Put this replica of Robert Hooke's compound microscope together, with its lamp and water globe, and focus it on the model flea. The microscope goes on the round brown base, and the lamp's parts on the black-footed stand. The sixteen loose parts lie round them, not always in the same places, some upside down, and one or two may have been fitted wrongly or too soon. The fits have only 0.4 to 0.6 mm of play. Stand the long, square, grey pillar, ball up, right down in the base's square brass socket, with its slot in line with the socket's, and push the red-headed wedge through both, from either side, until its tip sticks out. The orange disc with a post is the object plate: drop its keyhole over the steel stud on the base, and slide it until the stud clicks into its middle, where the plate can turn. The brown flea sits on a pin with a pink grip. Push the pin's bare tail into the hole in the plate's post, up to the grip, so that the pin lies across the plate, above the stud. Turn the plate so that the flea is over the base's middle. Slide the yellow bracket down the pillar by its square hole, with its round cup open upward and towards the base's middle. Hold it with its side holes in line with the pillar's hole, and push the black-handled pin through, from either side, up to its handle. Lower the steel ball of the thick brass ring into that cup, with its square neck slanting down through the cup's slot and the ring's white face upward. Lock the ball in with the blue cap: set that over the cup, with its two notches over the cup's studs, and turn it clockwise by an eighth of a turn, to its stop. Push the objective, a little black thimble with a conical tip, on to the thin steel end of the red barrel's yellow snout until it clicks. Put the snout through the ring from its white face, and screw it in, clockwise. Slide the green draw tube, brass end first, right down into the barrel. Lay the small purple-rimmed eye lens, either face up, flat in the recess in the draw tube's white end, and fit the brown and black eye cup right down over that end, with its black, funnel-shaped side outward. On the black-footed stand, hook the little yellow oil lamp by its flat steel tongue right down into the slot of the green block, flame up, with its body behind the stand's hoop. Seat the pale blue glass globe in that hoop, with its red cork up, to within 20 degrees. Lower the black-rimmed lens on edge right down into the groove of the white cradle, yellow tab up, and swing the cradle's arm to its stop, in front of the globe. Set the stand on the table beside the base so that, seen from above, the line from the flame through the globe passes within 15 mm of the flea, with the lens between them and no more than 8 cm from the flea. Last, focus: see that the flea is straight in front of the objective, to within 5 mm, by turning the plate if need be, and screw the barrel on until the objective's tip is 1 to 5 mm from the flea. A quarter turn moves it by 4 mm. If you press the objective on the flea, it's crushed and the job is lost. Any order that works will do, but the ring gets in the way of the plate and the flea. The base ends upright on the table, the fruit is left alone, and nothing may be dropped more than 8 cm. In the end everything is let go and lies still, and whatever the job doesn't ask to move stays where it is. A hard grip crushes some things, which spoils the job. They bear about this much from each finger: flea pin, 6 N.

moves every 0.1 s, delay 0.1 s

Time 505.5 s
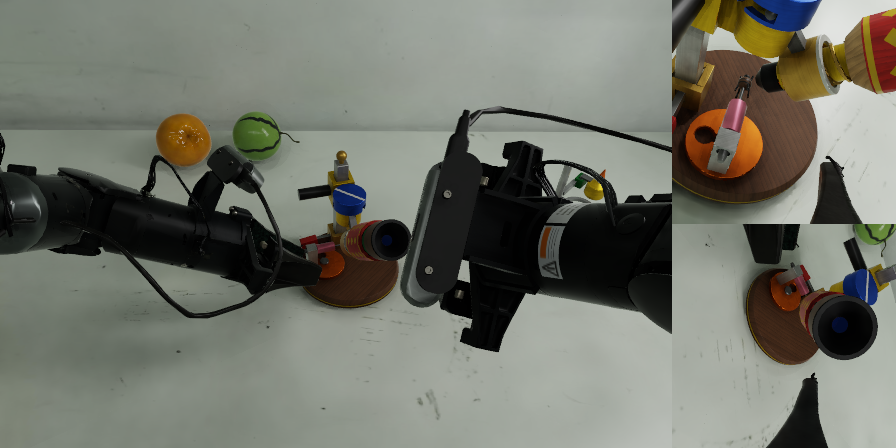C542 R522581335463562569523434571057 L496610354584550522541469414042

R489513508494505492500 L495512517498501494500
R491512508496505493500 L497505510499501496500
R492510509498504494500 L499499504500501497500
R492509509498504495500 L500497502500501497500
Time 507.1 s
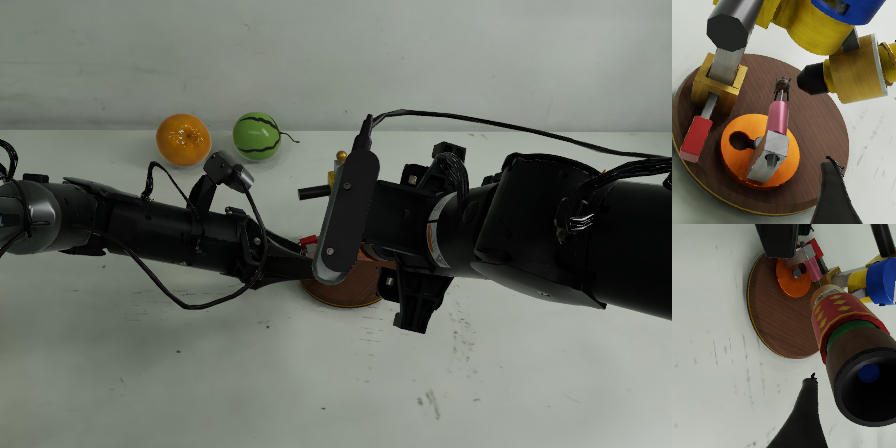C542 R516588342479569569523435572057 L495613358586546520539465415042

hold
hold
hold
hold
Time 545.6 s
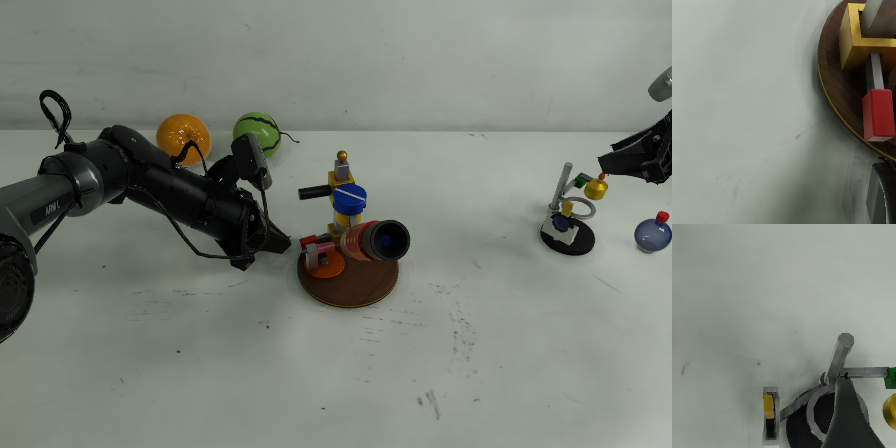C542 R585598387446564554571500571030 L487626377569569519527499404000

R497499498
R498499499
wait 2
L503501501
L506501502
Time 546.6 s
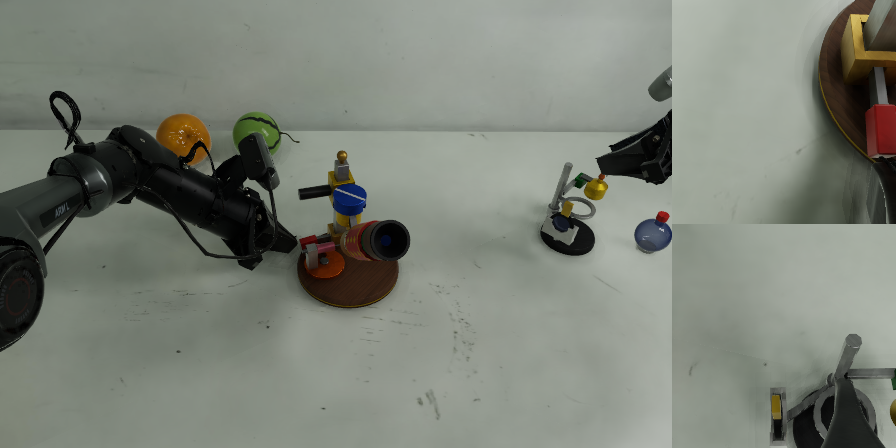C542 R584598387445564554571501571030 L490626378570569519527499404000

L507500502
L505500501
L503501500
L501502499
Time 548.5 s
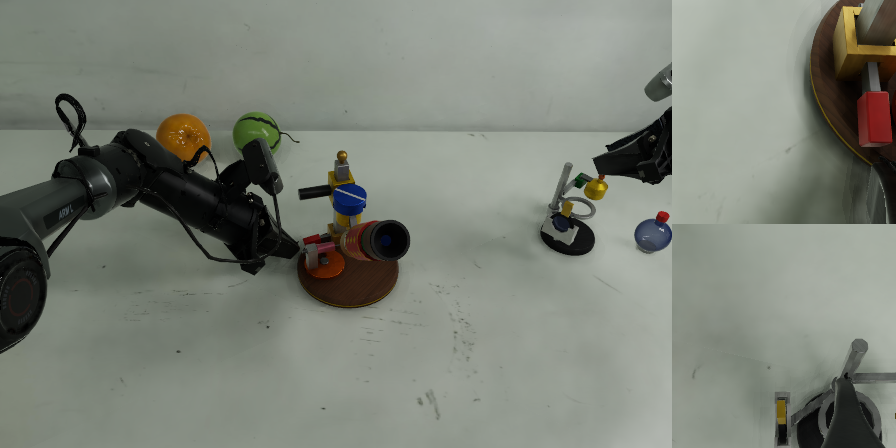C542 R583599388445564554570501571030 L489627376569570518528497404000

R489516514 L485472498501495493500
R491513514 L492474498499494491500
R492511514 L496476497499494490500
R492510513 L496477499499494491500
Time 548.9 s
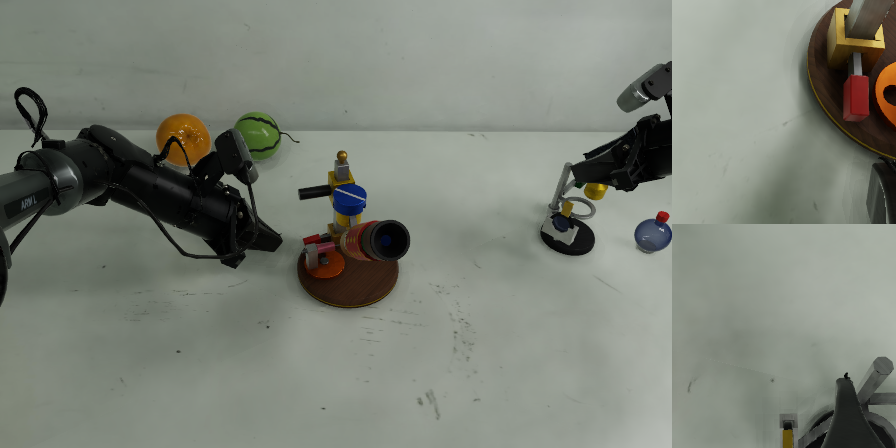C542 R579604390444564553570502572030 L485622375572566520532494405000

R494508511 L494479501501495493500
R495507510 L494480502501495493500
R496507509 L494480502501494493500
R495507509 L495479502500493492500
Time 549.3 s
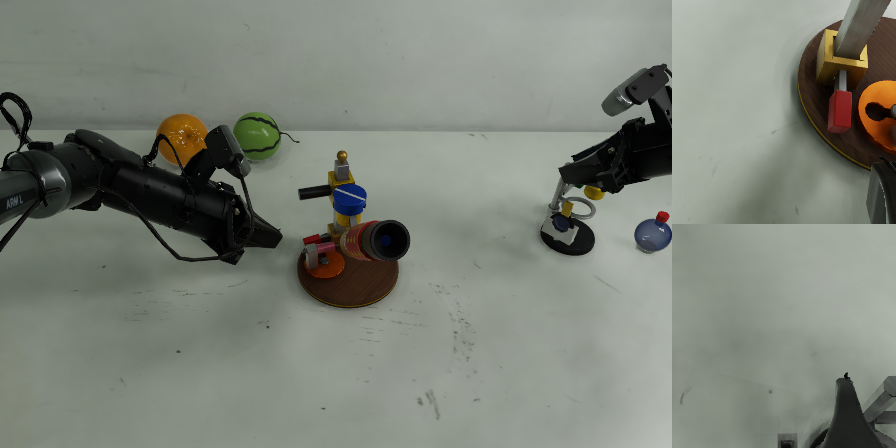C542 R577606393444564553570501572030 L485619373576561523536489408000

R495508509 L495478502500493492500
R496506508 L495480503501494494500
R498505507 L495484503501496496500
R499503505 L494486504502498497500
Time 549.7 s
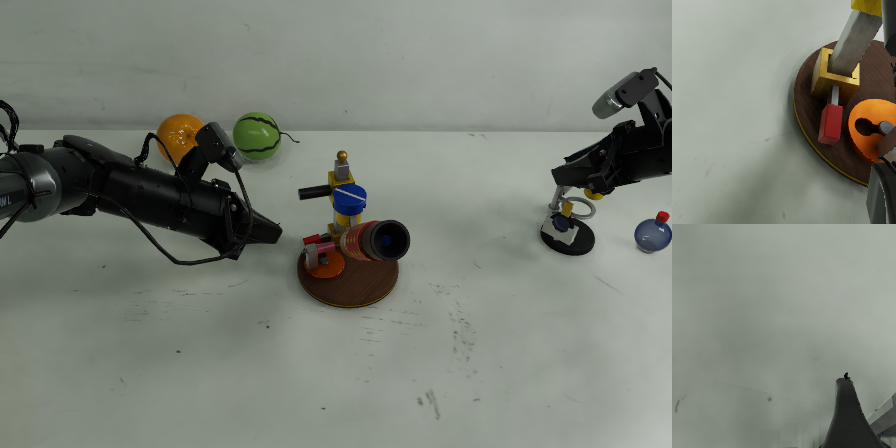C542 R575608394444564553570501572030 L485617373578557525540485410000

R500502505 L494488503502499498500
R500502504 L494488503
R499502504 L495488503
R499502503 L496490502
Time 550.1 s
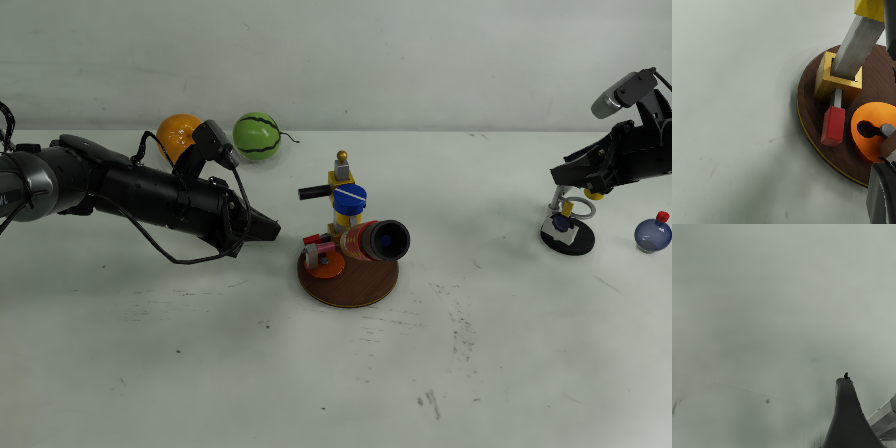C542 R575608395445564553570501571030 L484615374578556527542485410000

R499502502 L498492501
R500501501 L500495499
L501498499
hold
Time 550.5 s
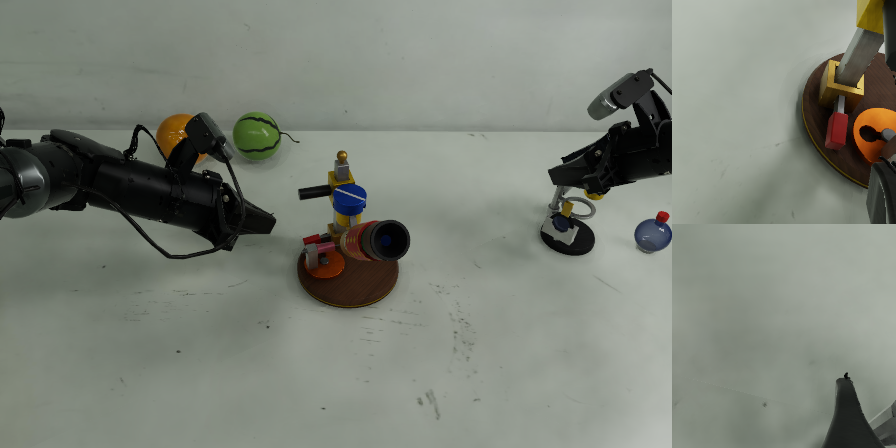C542 R575608395445564554570501571030 L484614374578555528542486410000

hold
hold
R500500500500500500470
R500499500500500500470
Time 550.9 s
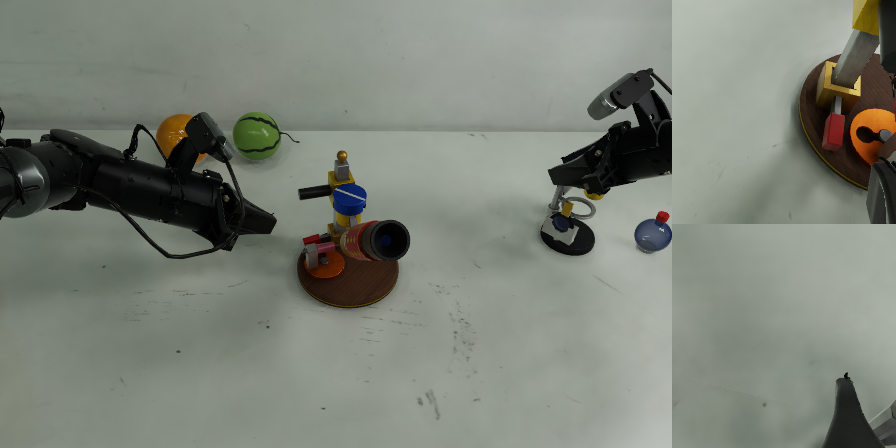C542 R575608395445564554570501571023 L484614374579555527541486410000

R500499500500500500484
R500500500500499500492
R500500500500499500492
R500499500500500500492
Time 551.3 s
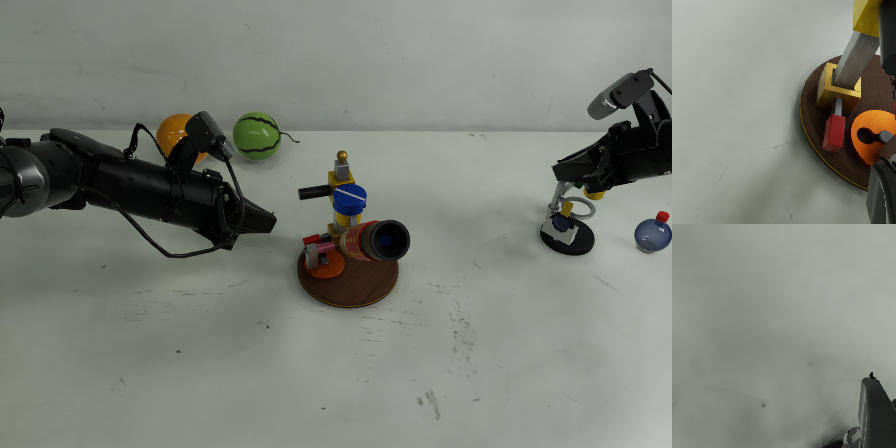C542 R575608395445564554570501571009 L484613374579555528541486410000

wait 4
R500492499
R499484500
R492479500500502500492
R485475499501504500492
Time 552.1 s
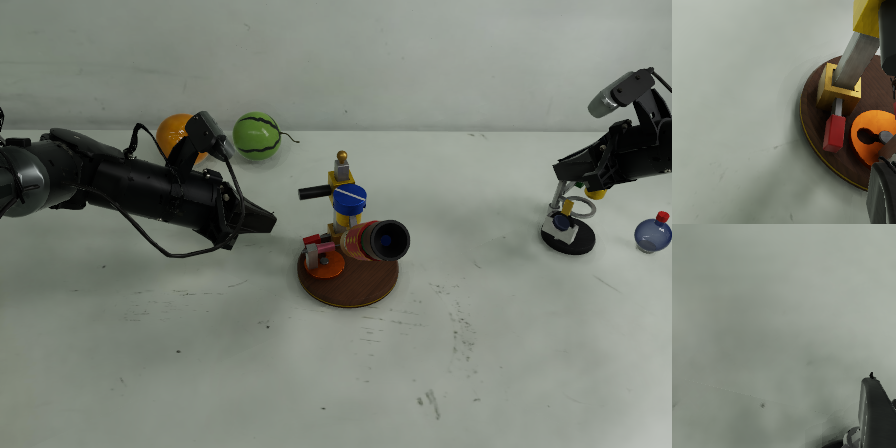C542 R575608395446565554571501570009 L484613374579555528541486410000

R472478498502508500492
R463481498503512500492
R459486499503515500492
R459488499503516500492
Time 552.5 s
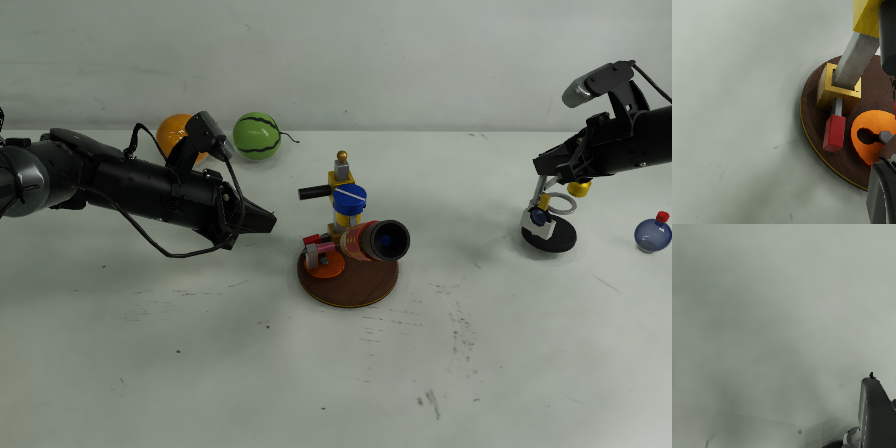C542 R566605394450565556576503565009 L484613374579555528541486410000

R461488499503516500492
R462488499503516500492
R463486500504516500492
R463486500504516500492
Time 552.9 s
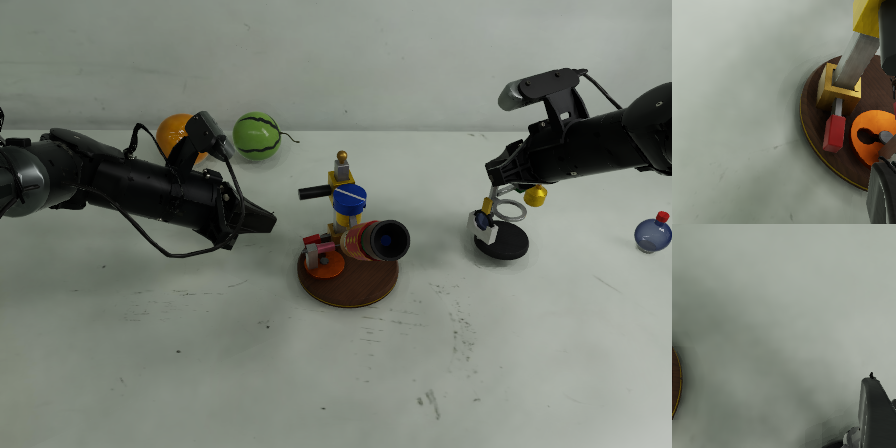C542 R551606392459567563585503552009 L484613374579555528541486410000

R477485502505512500492
R480484502505510500492
R482483503506509500492
R484482504506509500492
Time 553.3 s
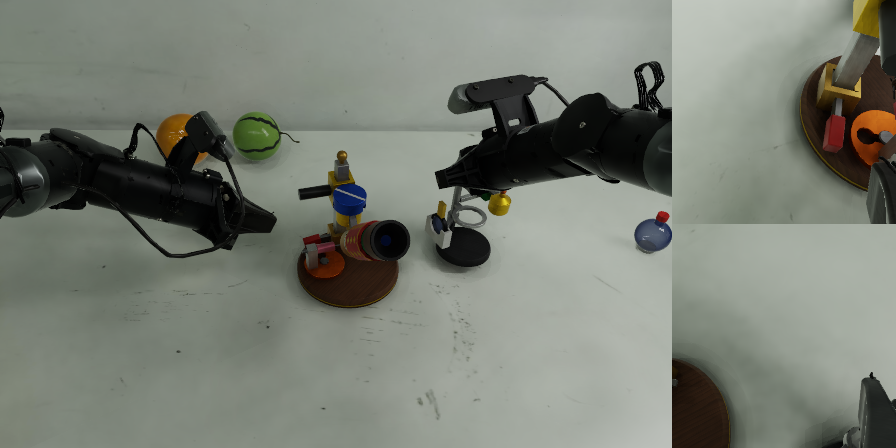C542 R540607390469568567592503540009 L484613374579555528541486410000

R483482503506507500492
R484483504506506500492
R487483505507505501492
R489482507507504501492
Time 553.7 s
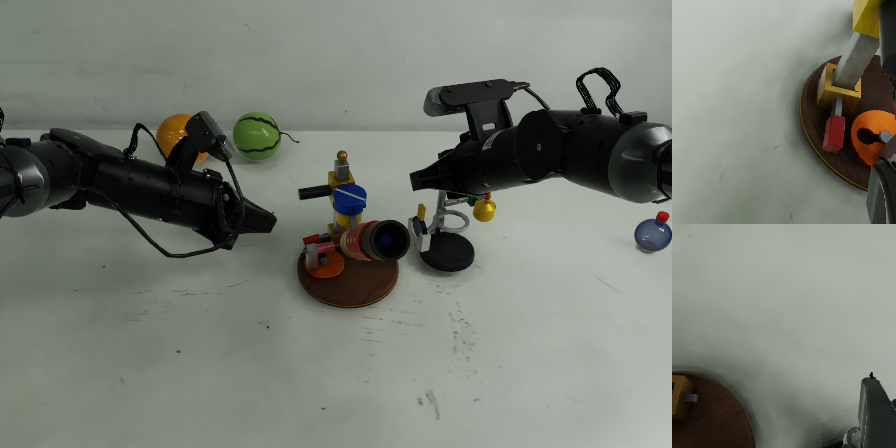C542 R536607389474569568594502533009 L484613374579555528541486410000

R491483507507502501492
R493487507507501501492
R493490507506501501492
R493491507506501501492
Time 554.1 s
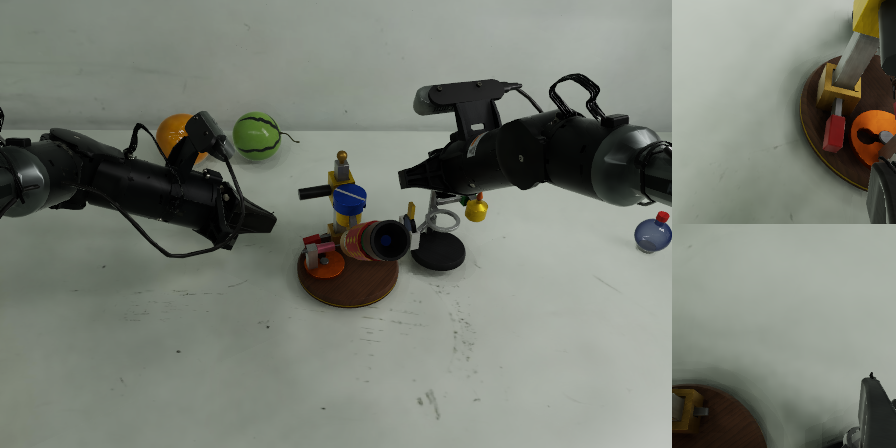C542 R534607389477568570595502530009 L484613374579555528541486410000

R493492506506500501492
R494489506506499501492
R495486506506499501492
R497486505506499500492
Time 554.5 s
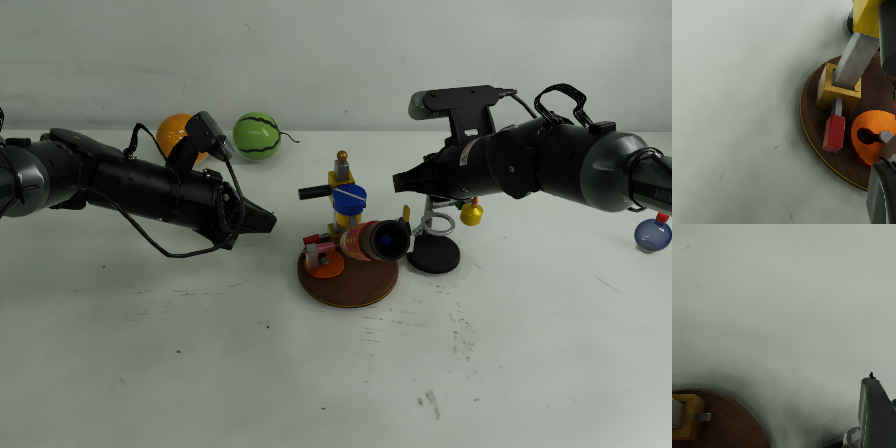C542 R533608389478567571596502528009 L484613374579555528541486410000

R497487505506499500492
R496487505506499500492
R496487505506498501492
R497489504504498501492
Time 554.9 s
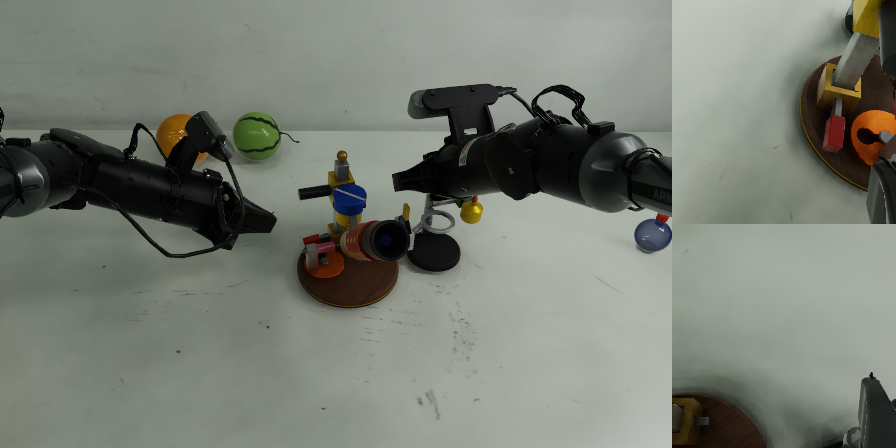C542 R533607390478566572596501528009 L484613374579555528541486410000

R498491502503499500492
R500494501
R500494501
R500495501
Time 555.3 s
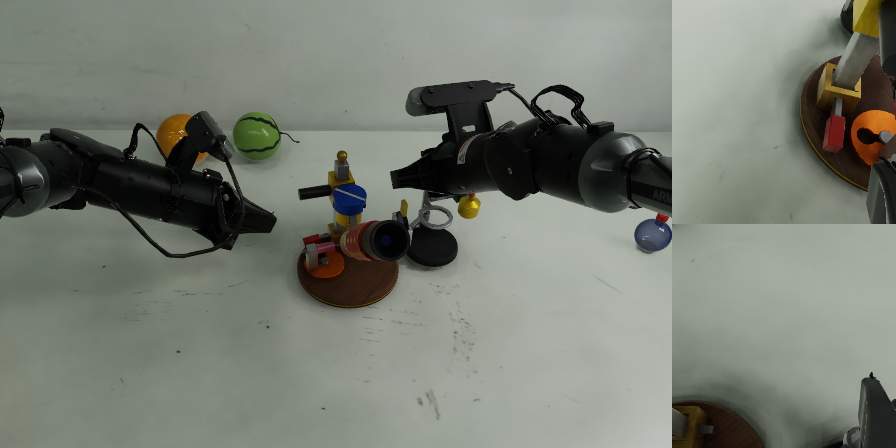C542 R532606390477564573596501529009 L484613374579555528541486410000

R500496501
R500497501
R500498501
hold
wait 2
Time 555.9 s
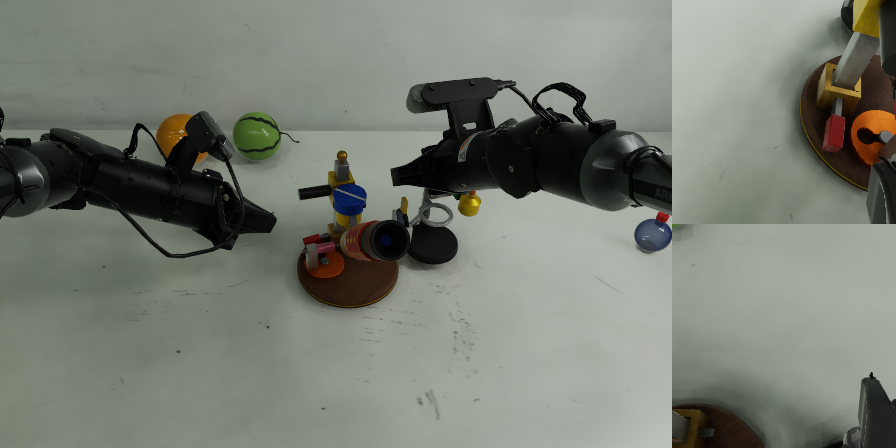C542 R532605391477564573596501529009 L484613374579555528541486410000

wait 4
R500504499
R500507499
R501509499
R501512498
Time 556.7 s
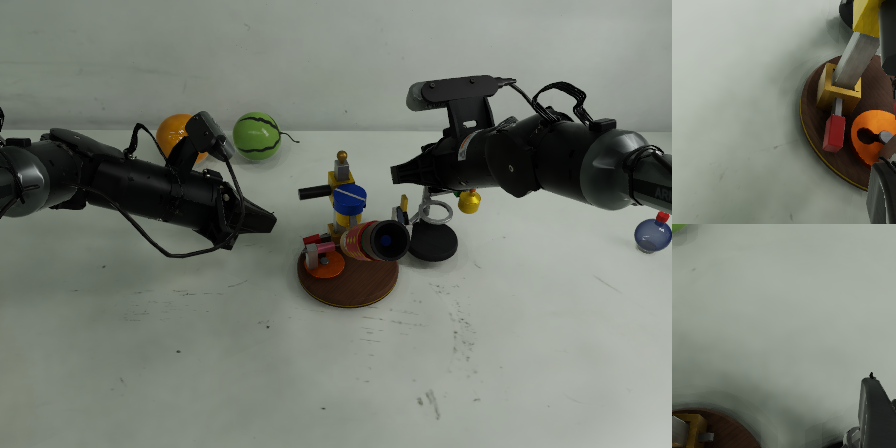C542 R532605391477563574596500529009 L484613374579555528541486410000

R501515497
R501514497
R501512498
R501511498
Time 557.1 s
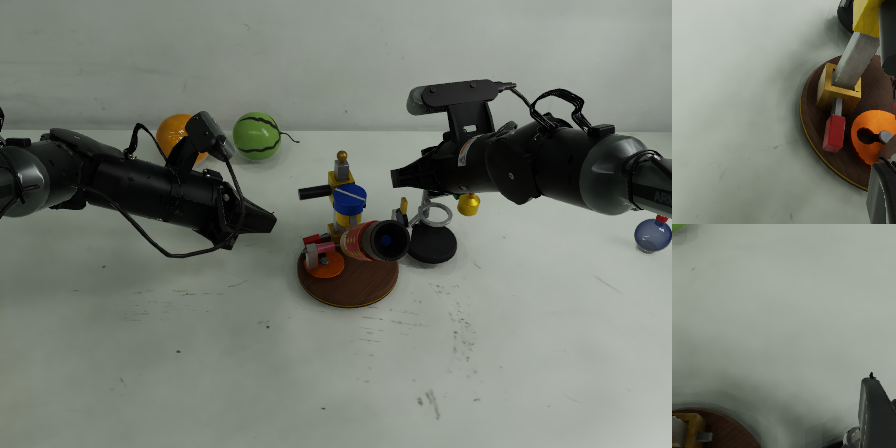C542 R532606391477562575596500529009 L484613374579555528541486410000

R501511498
R501511498
R501511498
R501510498
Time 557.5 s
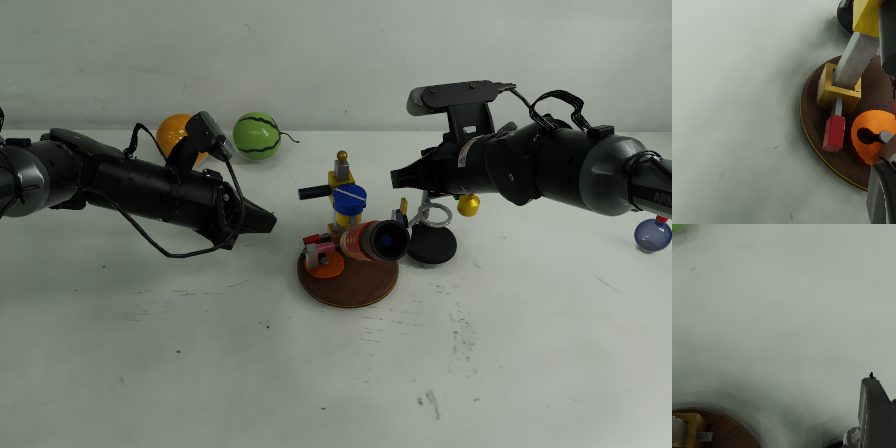C542 R532606391477562575596500529009 L484613374579555528541486410000

R501507499
R500503499
hold
hold
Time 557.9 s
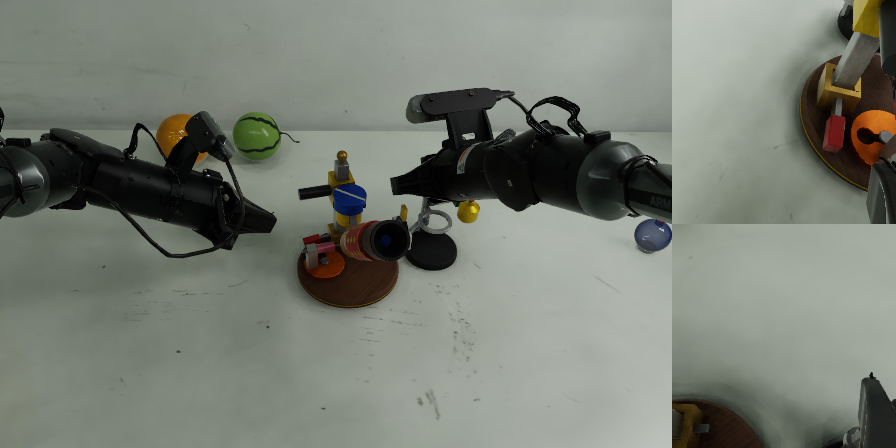C542 R532608390477564574596500529009 L484613374579555528541486410000

R500500500501500500514
R500500500501500500512
R501500500500500500510
R503504498
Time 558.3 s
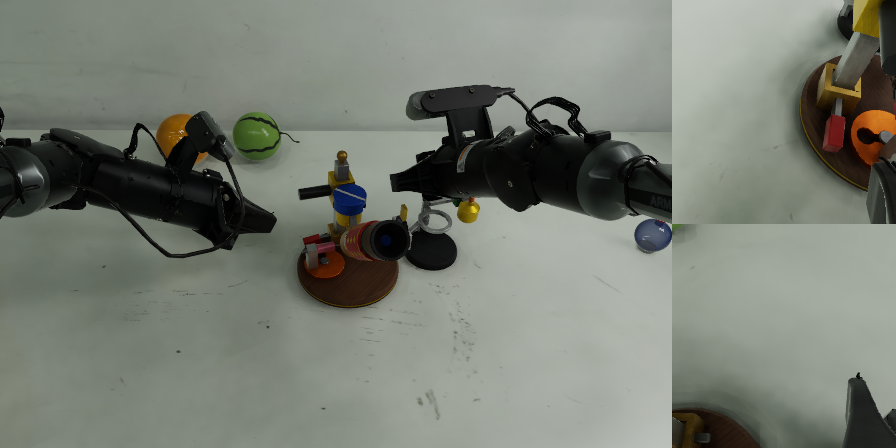C542 R532607391477561575596500530020 L484613374579555528541486410000

R503503494497501499500
R504500491497501500500
R508493481496501500500
R511488474496501499500
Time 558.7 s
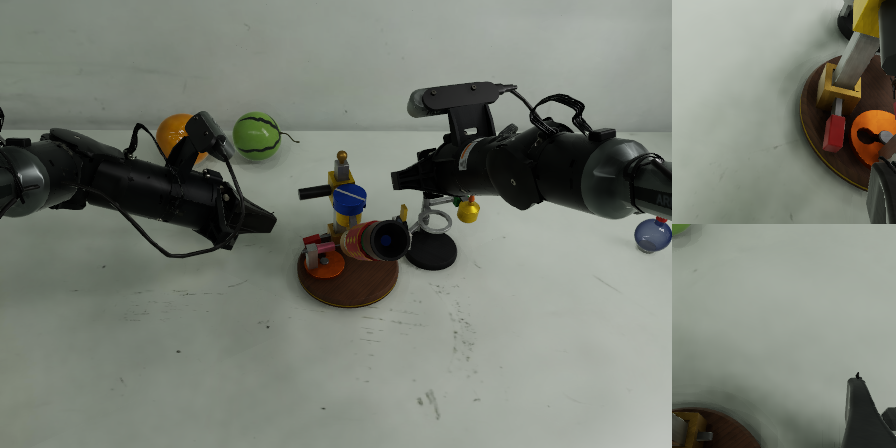C542 R532605390476561575595500530020 L484613374579555528541486410000

R523489473495504499500
R533492476494507500500
R531499483493506500500
R538506490492508499505
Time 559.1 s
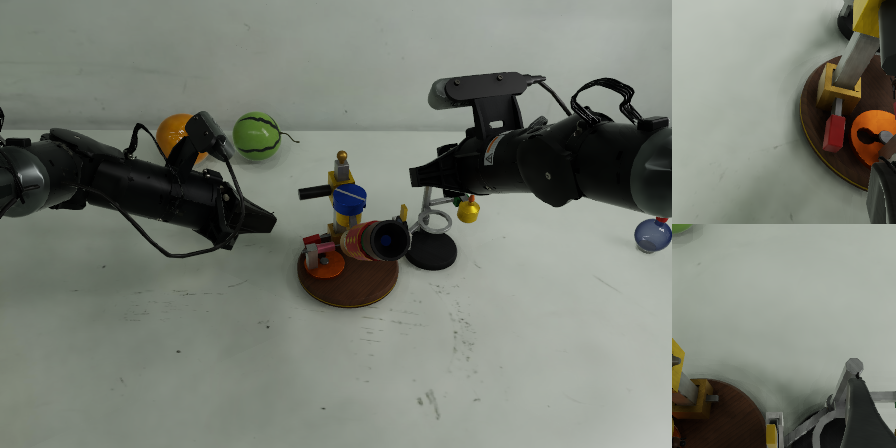C542 R537599383478562575596501528020 L484613374579555528541486410000

R543510493491509499505
R548512493490511499500
R551512493490511499500
R551512493490512500500
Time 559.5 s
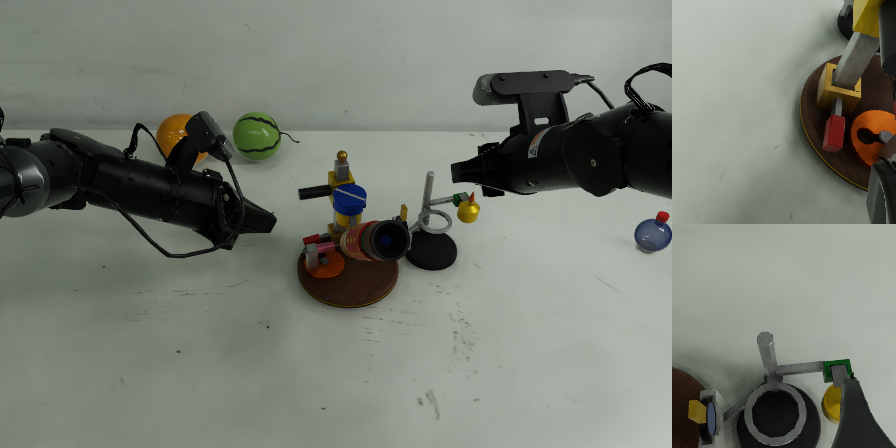C542 R550599381485567573598501519025 L484613374579555528541486410000

R550512493489511500500
R549512493489511500506
R549511493489511500506
R548508494491511500500
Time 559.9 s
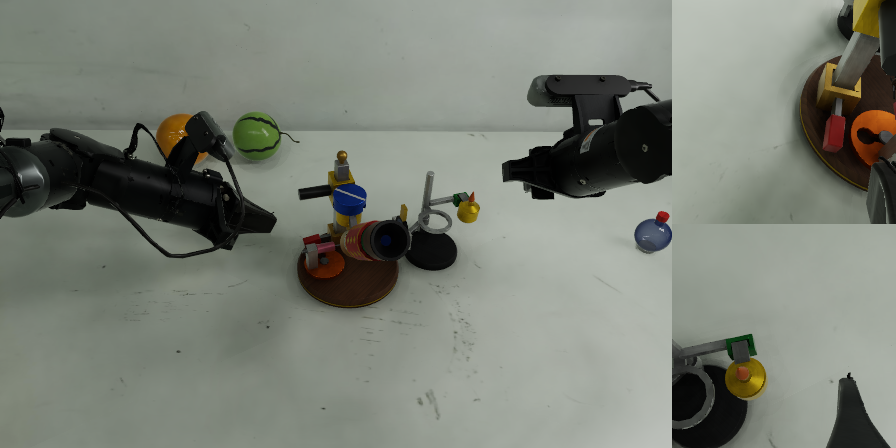C542 R565601380494573568600502507029 L484613374579555528541486410000

R548507495491511501500
R548507494491511501500
R548507494491511501500
R548509494490511501500
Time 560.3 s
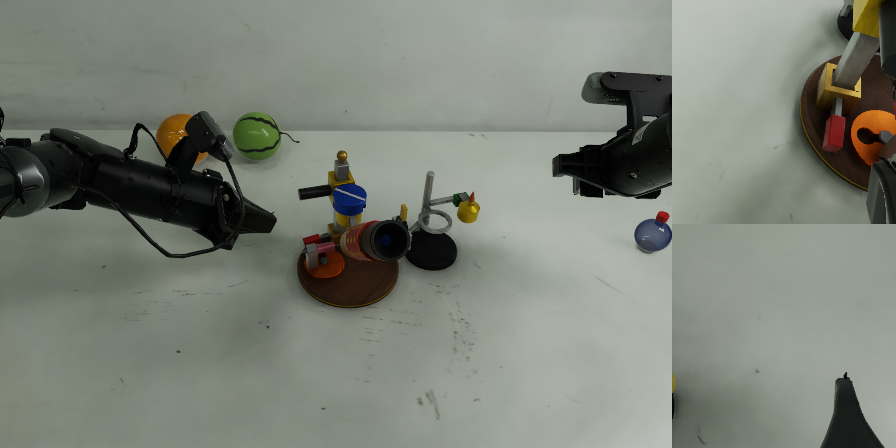C542 R582602379502578563600502494030 L484613374579555528541486410000

R545511494490511501500
R540512494490510501500
R532512493491508501500
R527512494492507501500
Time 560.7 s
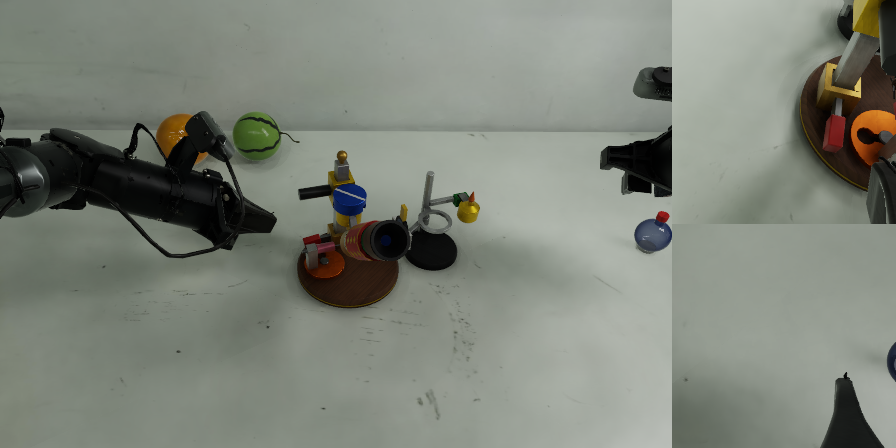C542 R595602379508582557599501484030 L484613374579555528541486410000

R523511494493506501500
R519510495494505501500
R516510495494504501500
R514510495495504501500
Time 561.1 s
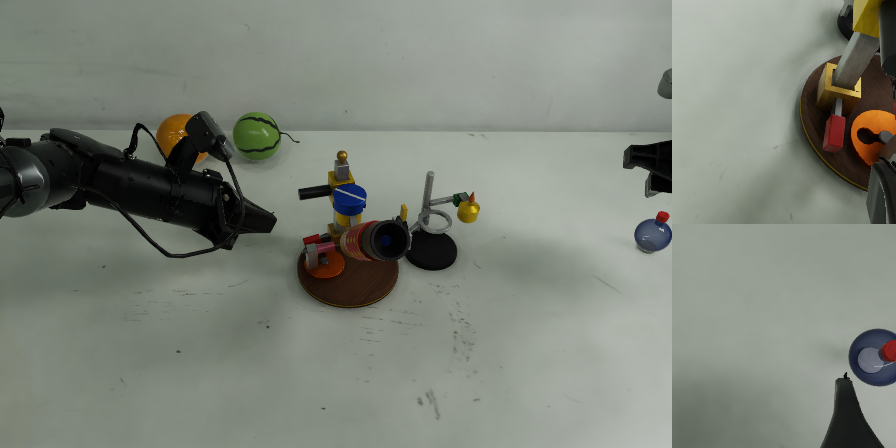C542 R600603378511583554598501480030 L484613374579555528541486410000

R513510495495504501500
R513510495495503501500
R513509495495503501500
R512509495495503501500
